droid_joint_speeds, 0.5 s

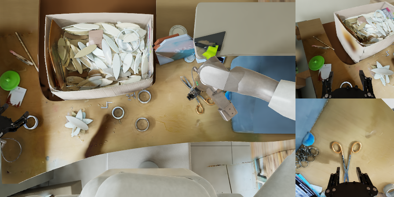R joints 79 48 -107 -103 -55 -62 44, 343 -185 34, -1 1 -100, -59 81 1, 45. L joints 57 23 -56 -120 -25 22 -55, 259 445 145, 76 -29 -58, -35 -94 2, 70. Camera 152 1 988, 17 0 -98, 0 -100 0

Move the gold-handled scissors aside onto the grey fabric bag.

[0.11, -0.06, -0.20, 0.04, -0.08, 0.10, -0.17, 0.38, 0.00, 0.00, 0.00, 0.00, 0.00, 0.00, 0.00, 0.00]
